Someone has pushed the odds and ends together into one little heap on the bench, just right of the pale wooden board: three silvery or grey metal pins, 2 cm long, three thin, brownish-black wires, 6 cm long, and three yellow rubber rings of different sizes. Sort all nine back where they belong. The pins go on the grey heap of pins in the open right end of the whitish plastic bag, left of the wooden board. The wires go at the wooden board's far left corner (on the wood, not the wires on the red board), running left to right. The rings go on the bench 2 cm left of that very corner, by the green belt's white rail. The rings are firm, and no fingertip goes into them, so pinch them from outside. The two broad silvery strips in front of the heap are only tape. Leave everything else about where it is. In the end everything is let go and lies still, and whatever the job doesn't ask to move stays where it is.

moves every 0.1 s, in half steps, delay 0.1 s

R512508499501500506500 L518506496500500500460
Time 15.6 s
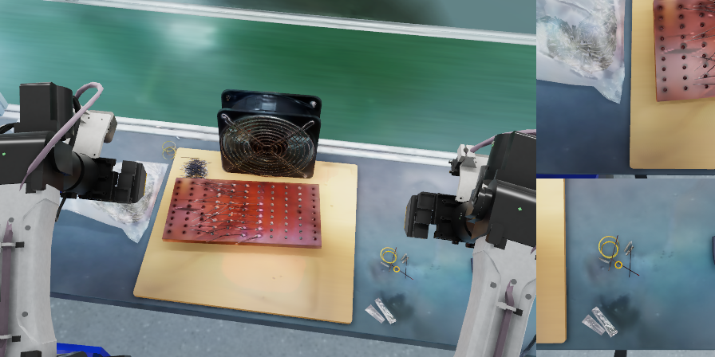C556 R571671342503589545599504486094 L436670361504589546599501488094

R522516497501500512500 L535512494502500500460
R534526498504498520500 L557518487504500500460
R536532502507494527500 L567514484508498499462
R539534505510490531500 L568512480510494499474
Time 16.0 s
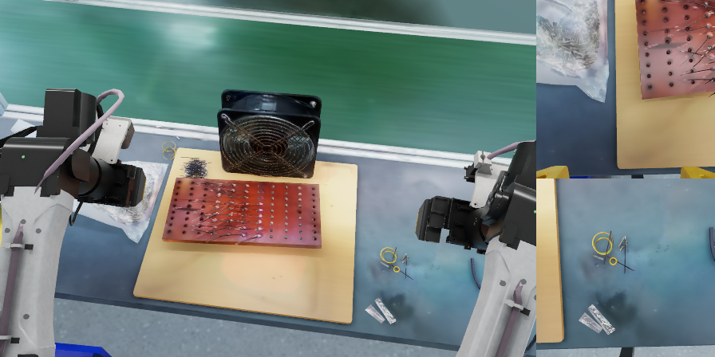C556 R578675340499590544597511480094 L445674359507589545599501483026

R537534508512486535500 L564514482508492497492
R543536509515486536500 L562518482508490497500
R547538508517486540500 L563518484508488497500
R547540506517486542500 L565518484508488499500
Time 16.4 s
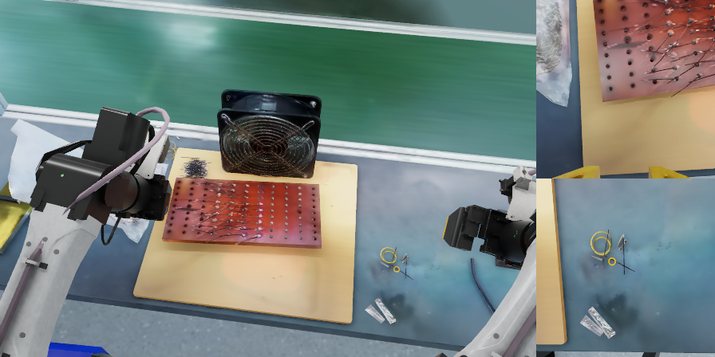C556 R589682340483587546593530479094 L458679356508588547598502481019

R547538506519486542500 L563516486510488499500
R539524509522486534500 L565516486510488497500
R534508514523488523500 L565518486510488497500
R520486518523490509500 L541510493508488497500
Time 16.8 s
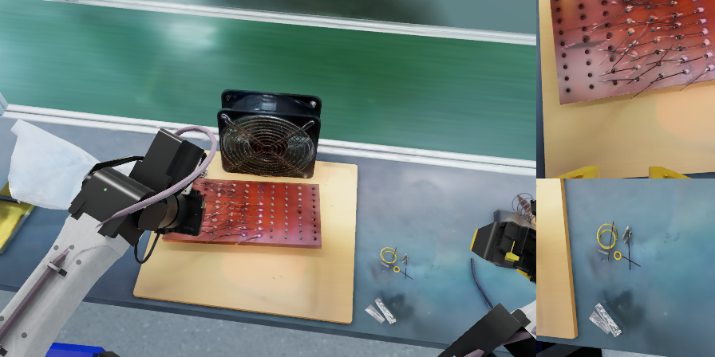C556 R597692338462580547584550482094 L471683353508587549598502480019

R508478517520492502500 L544514495508488499500
R502476514516494500500 L556520495508490499500
R501478510512496499500 L552520494506492499500
R503482510510498499500 L554522493506490499500
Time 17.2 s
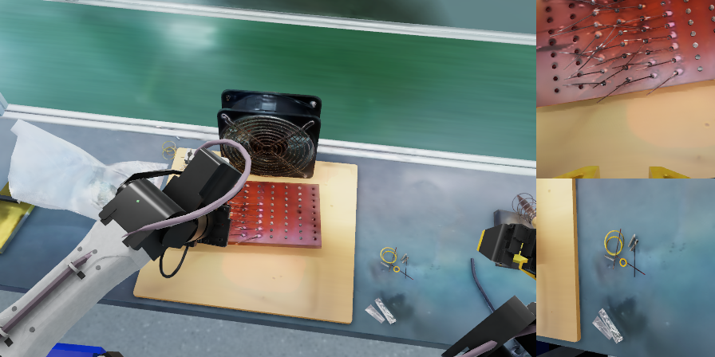C556 R598691339460577549584552486094 L480686351508586551598502481019

R503484510510498499500 L560520495508490499500
R503488508508500501500 L566522492508492499500
R500492504 L566526492506492499500
R500496502 L569524491508492499500
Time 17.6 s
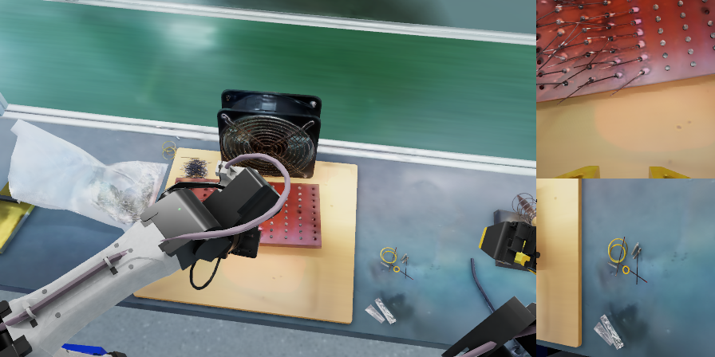C556 R598689340460575552584552489094 L491690349508585552598503481019

L575524491510492497500
L554512495510492497500
L554506497509492495500
L564504498511492495500
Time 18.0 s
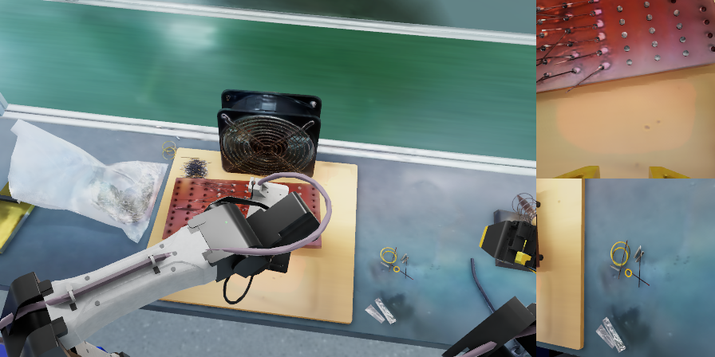C556 R598689340460575553584553489094 L501696346506584553598505481019

L584508494511494493500
L564500498511494493500
L562496498511494491500
L572494499511494491500
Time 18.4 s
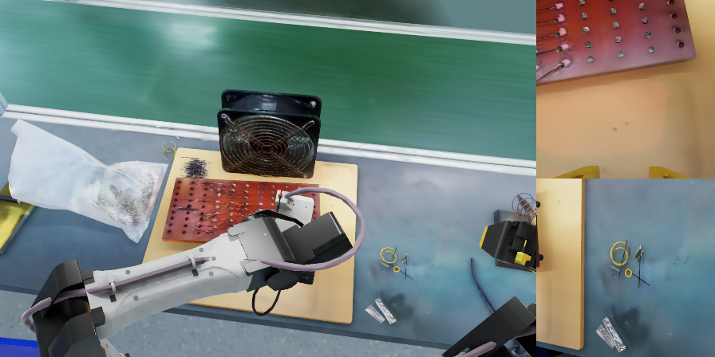C556 R598689340460575553584553489094 L511701344505583555598506481019

L588502493511496491500
L592510491511496493500
L590510491511496493500
L586504493513496490500
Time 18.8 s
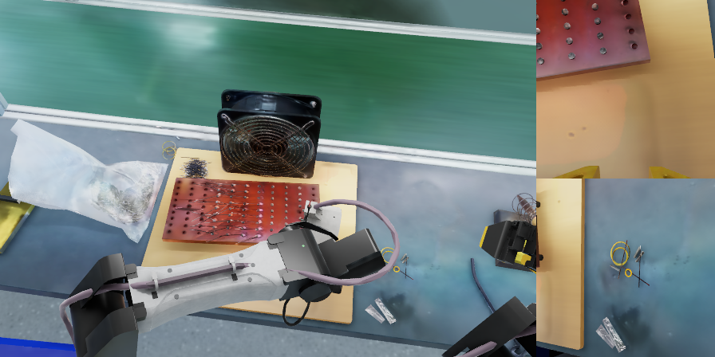C556 R598689340460575553584553489094 L524705342506582557598506480019

L586504493513496490500
L588504491511496491500
L580502492511498491500
L580506492511498493500
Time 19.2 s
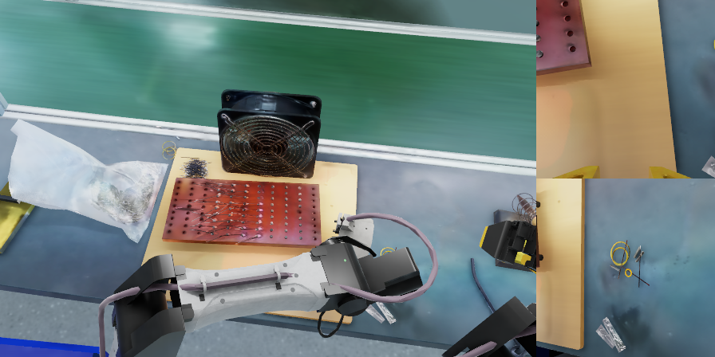C556 R598689340460575553584553489094 L537709340508581559598505480019

L582508492511498493500
L566504494509496493500
L561508490507496495500
L567504490509498495500
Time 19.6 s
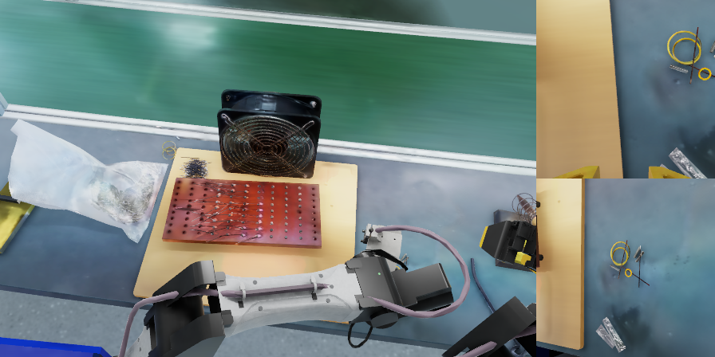C556 R598689340460575553584553489094 L547713338508579560598505480019

L575506489509498493500
L571512487510498497500
L568516494510498497500
L568518500511498495500
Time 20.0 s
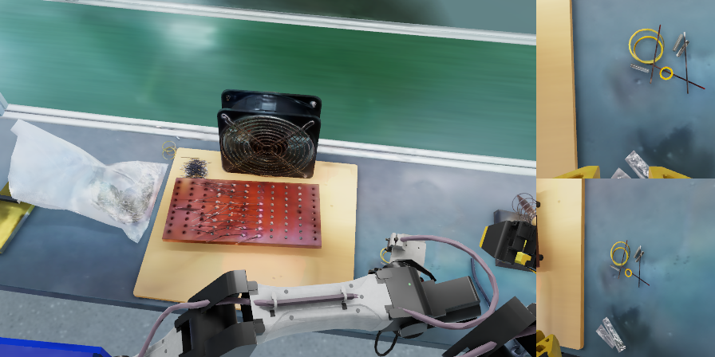C556 R598689340460575553584553489094 L559716336509578562598505480019

L556526511509498495500
L543528519507498495500
L531526522506498497500
L529518523505500495500
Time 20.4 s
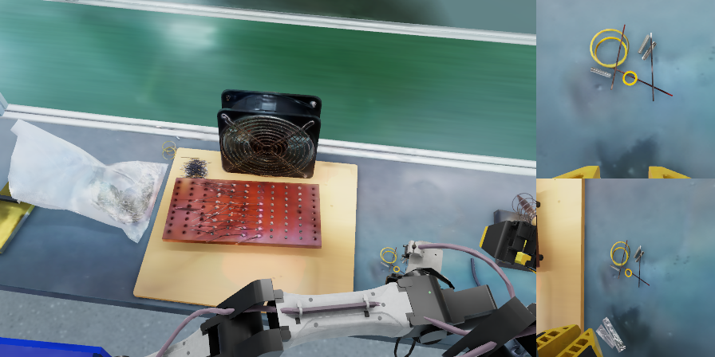C556 R598689340460575553584553489094 L565723337509577563598505480019

L523510521505500495500
L517506524506500497500
L513506525506500497500
L513506523506500497500
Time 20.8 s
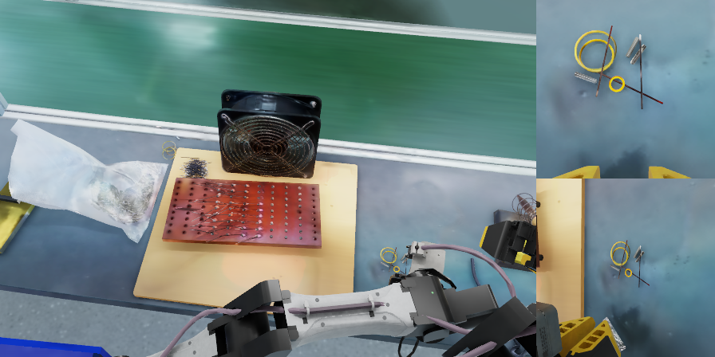C556 R598689340460575553584553489094 L568725339511577563598503480019

L509510523
L507514521
L507518521
L506514517
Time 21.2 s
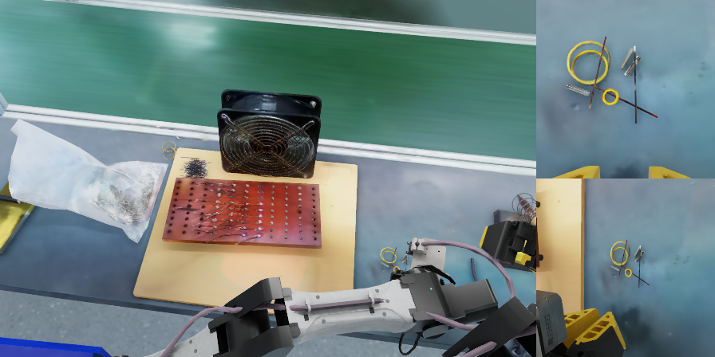C556 R598689340460575553584553489094 L568726341511576564598503480019

L504510514
L505504509
L505504509
L503504510
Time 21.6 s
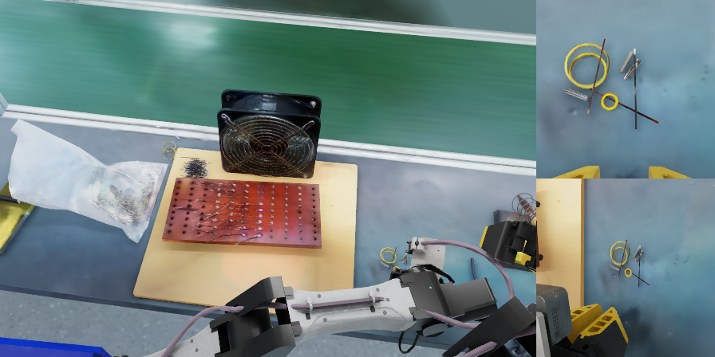C556 R598689340460575553584553489094 L569727342511576564598503480019

L503504510
L503502508
L503498506
L503494506
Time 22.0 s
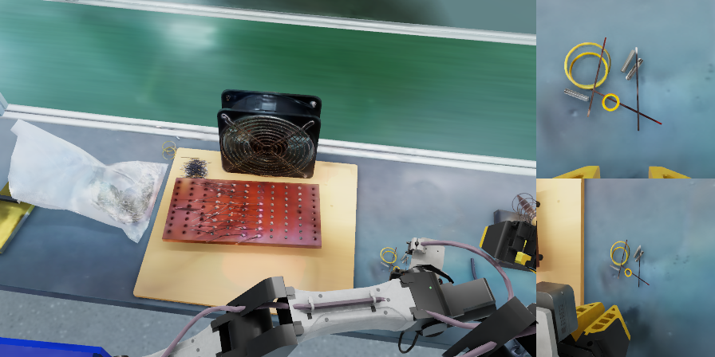C556 R598689340460575553584553489094 L568728342510576564598504480019

L502492504
L502494502
L502496500
hold
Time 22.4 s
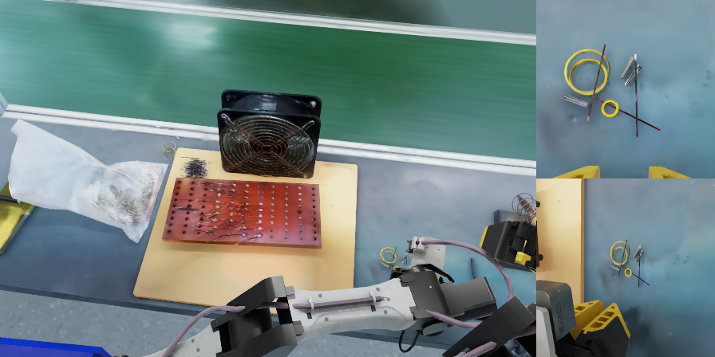C556 R598689340460575553584553489094 L569727343511575565598503480019

hold
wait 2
L506512513500500498493
L511524527501500496493
L516538546503498496500
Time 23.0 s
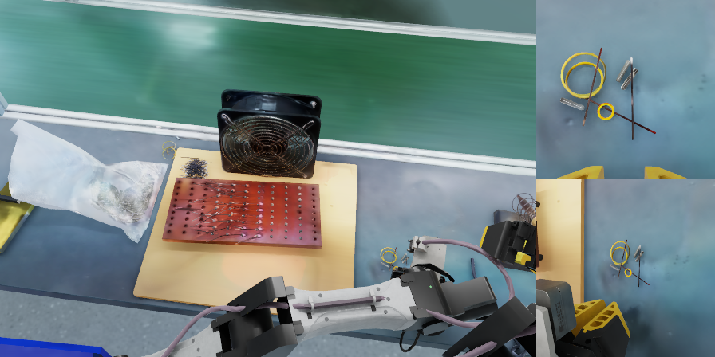C556 R598689340460575553584553489094 L571728344513574566598500480012

L515550555506498497500
L509540539
L506534532
L512522529504502498500
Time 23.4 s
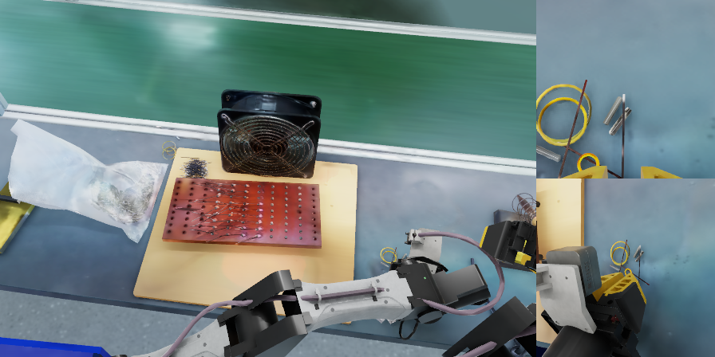C556 R598689340460575553584553489094 L572736352513573568598500482012

L513514523
L500522514500502504500
L495530505499502508500
L498524500499502506500
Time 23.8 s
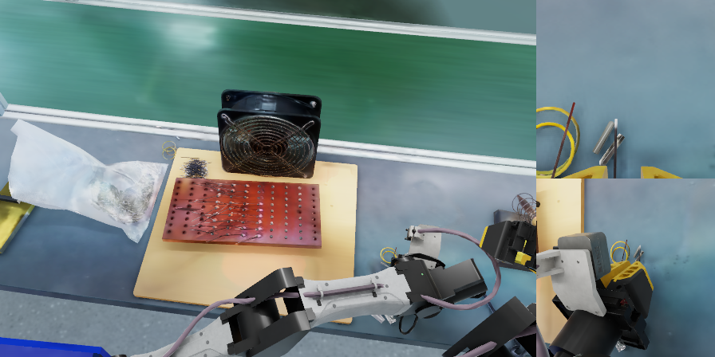C556 R598689340460575553584553489094 L574739355514572568598499481012

L498520498
L498514498499500504500
L498516498
L496520499
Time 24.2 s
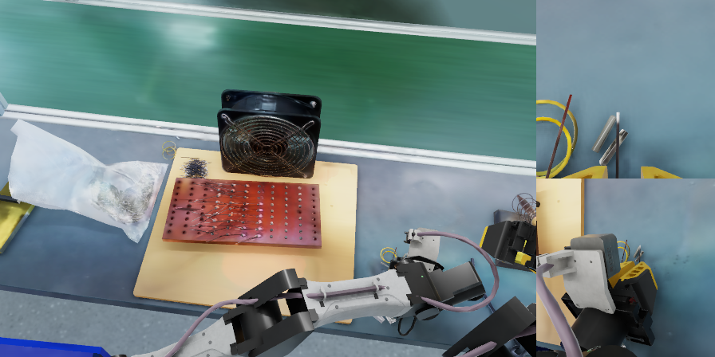C556 R598689340460575553584553489094 L574741355513572568598501481012

L494522499499500504500
L494524497499500506500
L492524497499500506500
L494520497
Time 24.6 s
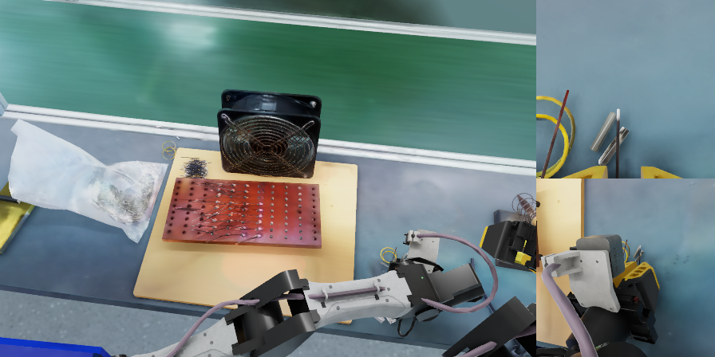C556 R598689340460575553584553489094 L574743355512572568598501481012

L494518497
L494518497
L494518497
L494518497
L493518495
L494518497
L494518497
L496516497
L496516497
L496516497
L496516497
L496514497
L496514497
L496514497
L496514497
L496514497
L496514497
L496514497
L496514497
L496514497498502502489
L496514497498502502489
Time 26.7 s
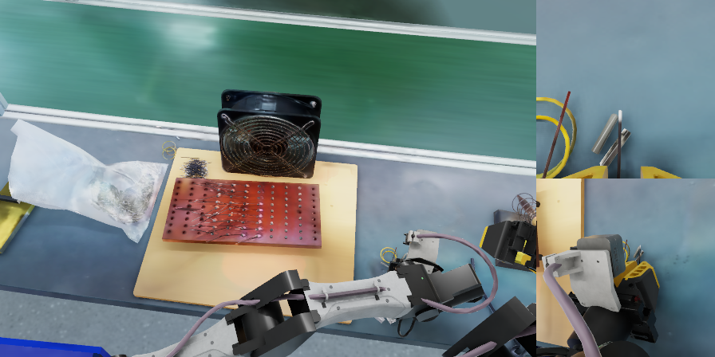C556 R598689340460575553584553489094 L574743356512571569598502482002

L495514495
L493512495495502505500
L495512495494502503500
L496512497494502503500
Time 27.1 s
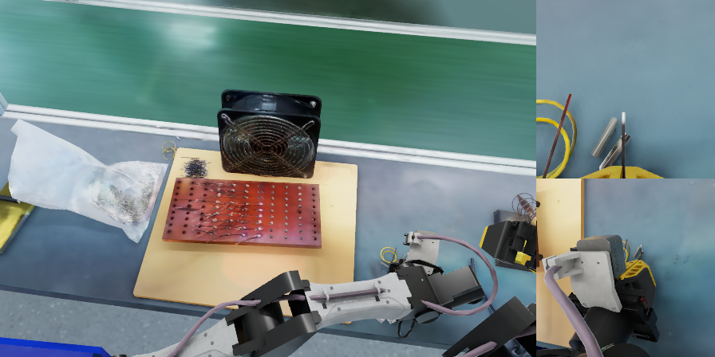C556 R598689340460575553584553489094 L573743356511570570598502482000

L498500496494502501500
L500490496496502499500
L504464498495502495500
L506440497497502488500
L510410499500502484500
L514382500501502478500
L513366494501502476500
L512352486503502475500
L517354492505500473500
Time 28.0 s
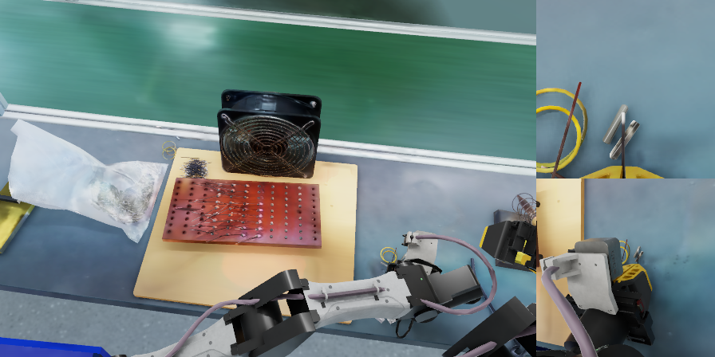C556 R598689340460575553584553489094 L571743354510573567598504481000

L522358499508500471500
L514364484507498477500
L506366469506498483500
L509360461506498481500
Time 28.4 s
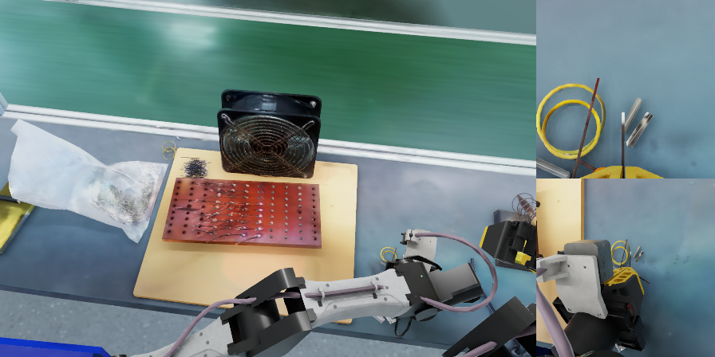C556 R598689340460575553584553489094 L568741352505575566598510481000

L529354474510498470500
L535352492512498464500
L535352504511496462500
L531356506512496464500
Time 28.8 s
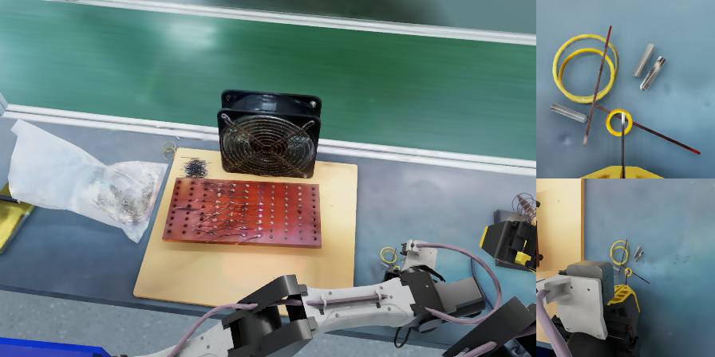C556 R598689340460575553584553489094 L567741348504576565597512479000

L531358508512496464500
L531358508512498466500
L527366505512498468500
L513390494509498479500
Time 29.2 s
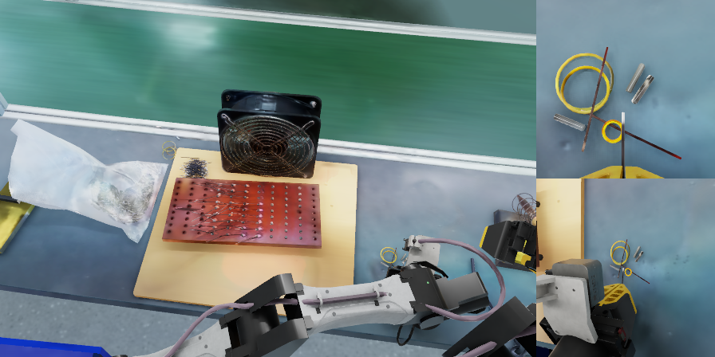C556 R598689340460575553584553489094 L570732348510574567598505481000

L502426484505498489500
L495456476
L495466478502500498500
L494466481502500500500
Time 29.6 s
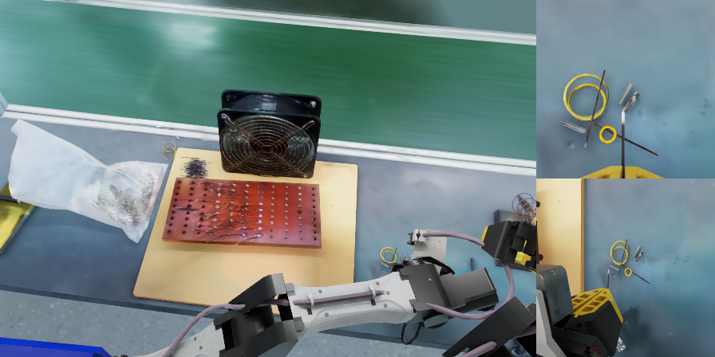C556 R598689340460575553584553489094 L570726346511573567598503481000

L492462483
L496458484502500498500
L498458486
L503460492503500494500
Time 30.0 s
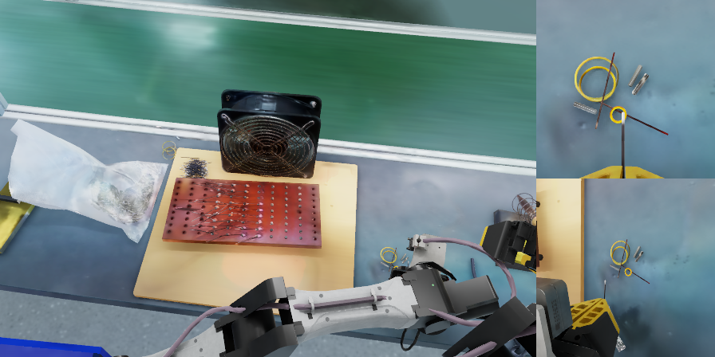C556 R598689340460575553584553489094 L568726343508574567598506481000

L501466496503500494500
L502468498503500494500
L500468498503500494500
L500468498503500494500
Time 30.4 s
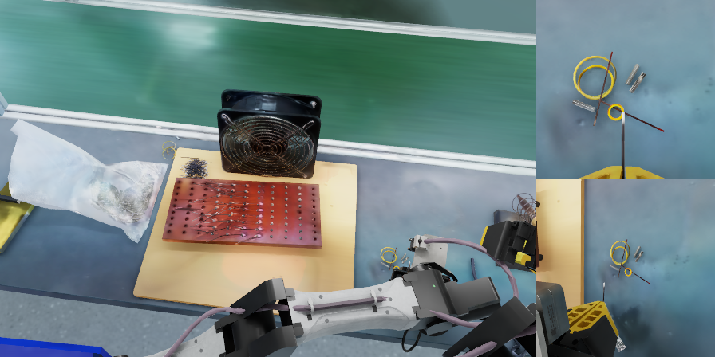C556 R598689340460575553584553489094 L569725343509574567598506481000

L500470498
L500484498
hold
L496512499
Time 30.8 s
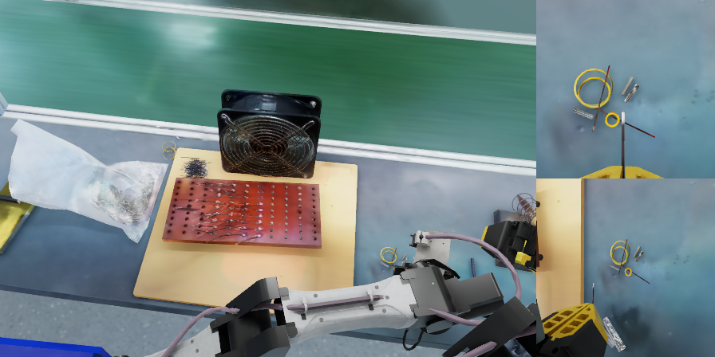C556 R598689340460575553584553489094 L569720343511572568598502481000

L496512500
L498504500
hold
hold
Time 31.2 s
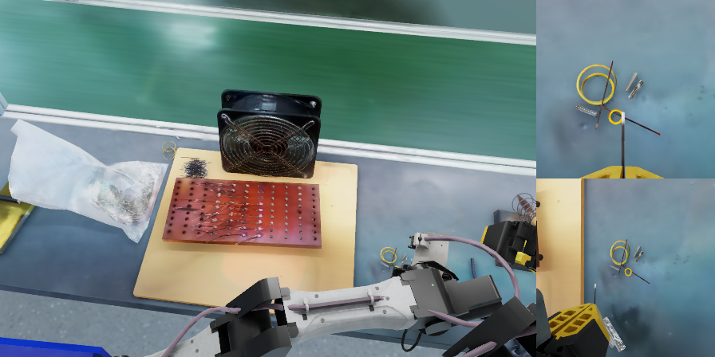C556 R598689340460575553584553489094 L568721343510573568598504481000

L493498505500502502500
L483498508502506502500
L471496514502510504500
L462492521503512506500
L457490523503514508500
